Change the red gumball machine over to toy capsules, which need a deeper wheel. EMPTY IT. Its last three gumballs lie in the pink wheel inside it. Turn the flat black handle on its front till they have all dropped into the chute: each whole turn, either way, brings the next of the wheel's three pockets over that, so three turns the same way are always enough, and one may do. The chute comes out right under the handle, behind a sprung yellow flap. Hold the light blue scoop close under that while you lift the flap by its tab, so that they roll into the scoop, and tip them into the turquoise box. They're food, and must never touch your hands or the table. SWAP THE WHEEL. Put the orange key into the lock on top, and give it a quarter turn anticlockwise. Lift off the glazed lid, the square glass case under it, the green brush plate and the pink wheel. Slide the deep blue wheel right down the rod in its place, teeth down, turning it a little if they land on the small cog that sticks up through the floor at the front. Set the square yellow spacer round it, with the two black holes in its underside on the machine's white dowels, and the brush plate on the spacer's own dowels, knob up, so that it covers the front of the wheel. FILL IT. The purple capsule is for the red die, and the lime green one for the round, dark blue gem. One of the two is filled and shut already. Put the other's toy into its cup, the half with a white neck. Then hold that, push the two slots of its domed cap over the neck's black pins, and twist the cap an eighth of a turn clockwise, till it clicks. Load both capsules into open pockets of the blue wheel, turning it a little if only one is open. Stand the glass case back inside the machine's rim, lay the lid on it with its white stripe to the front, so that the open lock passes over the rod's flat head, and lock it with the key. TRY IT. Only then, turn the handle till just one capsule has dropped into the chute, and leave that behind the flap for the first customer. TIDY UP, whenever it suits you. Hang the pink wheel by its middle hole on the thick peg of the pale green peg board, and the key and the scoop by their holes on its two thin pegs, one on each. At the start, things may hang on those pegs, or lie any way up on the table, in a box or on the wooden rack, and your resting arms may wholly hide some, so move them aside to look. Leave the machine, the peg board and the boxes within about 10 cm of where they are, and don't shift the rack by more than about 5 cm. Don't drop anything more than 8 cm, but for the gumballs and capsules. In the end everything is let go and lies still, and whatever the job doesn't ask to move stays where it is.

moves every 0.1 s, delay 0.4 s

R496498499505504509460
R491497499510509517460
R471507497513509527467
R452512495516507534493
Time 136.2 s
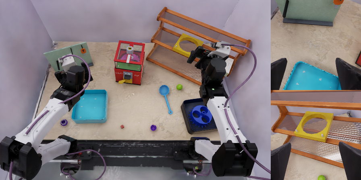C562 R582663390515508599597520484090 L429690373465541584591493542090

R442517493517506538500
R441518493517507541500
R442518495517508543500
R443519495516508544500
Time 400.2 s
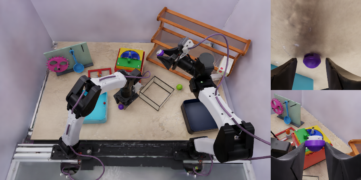C562 R530657383420493559560487579035 L486741354500600500574500432053

L500499500500500500460
L500499500500500499470
L500499500500500499470
L500499500500500499470
L496492495498500501490
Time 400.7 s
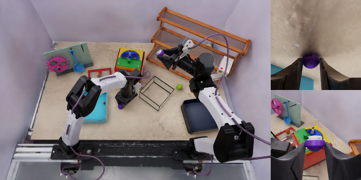C562 R530657383420493559560487579035 L486742354499600500573501432032

L492485491496500503490
L491469487494499503490
L492453485493498503490
L504429490492491493490
L516410496492484484490
R492502497507497497490 L523399507490473472490
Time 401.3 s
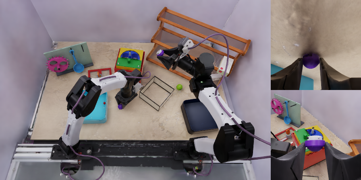C562 R530656383420493559560487579035 L484741353497600498573501432032

R483504493515494494490 L523396516487465465490
R463521483519489491490 L514402523483460460490
R446541475520484488490 L509407524480459458490
R437558470517481486490 L503407521478462454490
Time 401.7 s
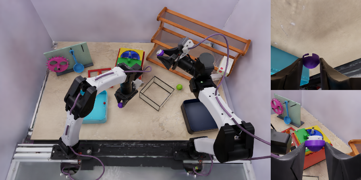C562 R530656383420492559560487579035 L488726352504600493576492436031

R437564473515481486490 L500401520479464451490
R447558477512483488490 L497417518487471460490
R455550479511485490490 L495435519495477471490
R469536485508490493490 L507460509499487482490
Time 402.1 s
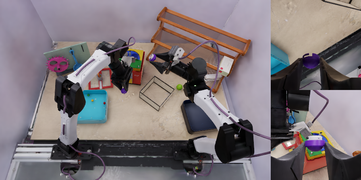C562 R519661376413491547548471583035 L491702362541591491585458469031

R479527489505493495490 L516480501499494488490
R490519494503496497490 L517490497498498492490
R496515497502498498490 L516491496499500493490
R499514498 L511487498501500494490
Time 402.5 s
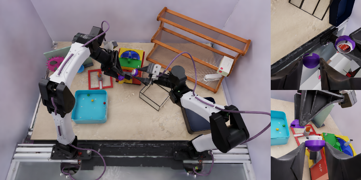C562 R499679367404498528526458587035 L487682370570571500571430501031

R499514498 L507487500501500494490
R499515498 L504487500501499495490
R499515498 L504487499501500495490
R499513499 L504487499501500495490
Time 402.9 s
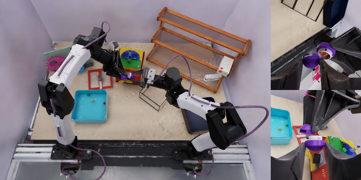C562 R497680366403499526523455586035 L491683369572570499570428504032

R499508499 L504487499501500495490
L503488499501500495490
L502489500501500496490
L501491500
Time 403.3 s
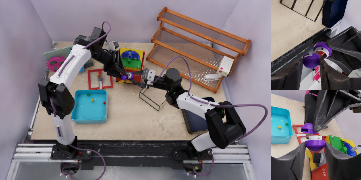C562 R497683366403500526523455586035 L491683369572569499569428504032

L500494500
L499496501
L499497501
L499498502
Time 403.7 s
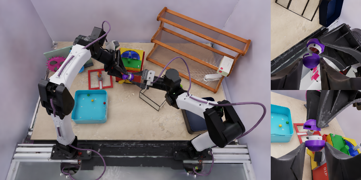C562 R497683366403500526523455586035 L492681369574567499567426504032

hold
hold
L502500503501502500490
L504501505502504499490
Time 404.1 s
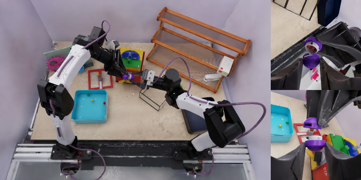C562 R497683366403500526523455586035 L492680368575566499566425504032

L504503505501505499490
L502509503499504500490
L501515501496503501490
L500518500495502502490
L500517500495502502490
L500517500495502502490
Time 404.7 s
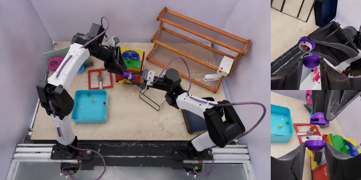C562 R497683366403500526523455586035 L493676370577564502564423498032

L500516500495502502490
L500510499497501501490
L499504499
L499499499
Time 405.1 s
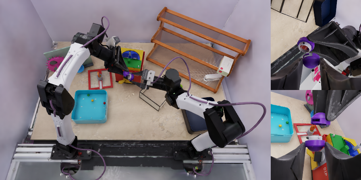C562 R497683366403500526523455586035 L493678370577564500564423499032

L499499499
L500499498
L500499498
hold
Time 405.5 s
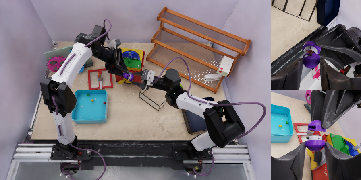C562 R497683366403500526523455586035 L493681370576565497565424500032

L500498499
L500497500
L500496500
L500496500
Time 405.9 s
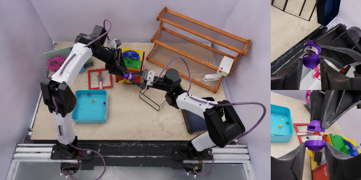C562 R497683366403500526523455586035 L493681370576565497565424501032

L500497500
L500497500
L500497500
L500497501
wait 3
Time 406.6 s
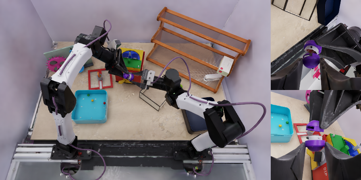C562 R497683366403500526523455586035 L493681370576565497565424500032

L504502501
L507503502
L508504502
L508505501
L506507500
L504508500
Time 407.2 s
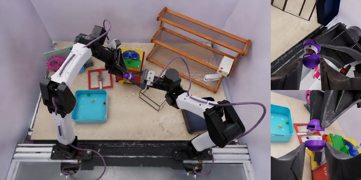C562 R497683366403500526523455586035 L493680370577564498564423500032

L502510500
L502510500
L501511499
L501510499
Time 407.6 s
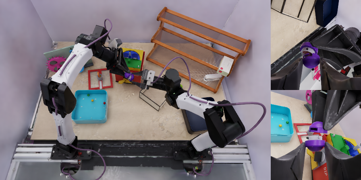C562 R497683366403500526523455586035 L495680370577564498564423499032

L502507499499500499490
L502503500500500497490
R500498500 L503501500500501492490
R500497500 L503500500500501488490
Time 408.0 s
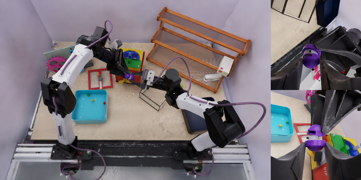C562 R497683366403500526523455586035 L495682370577564498564423500032

R500498500 L504500501500500485490
R500497501 L505498501500500483490
R501497502 L506497502500500482490
R500496502 L509497502501501482490
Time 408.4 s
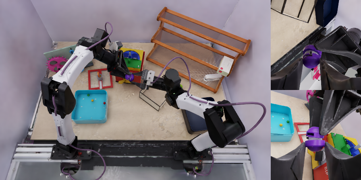C562 R497684366403501525522456587035 L495684370579561497561421500032

R500496502 L508497502501501486490
R500496501 L507496503501501491490
R500496501 L505496503501501495490
R500497500 L504497502500501496490
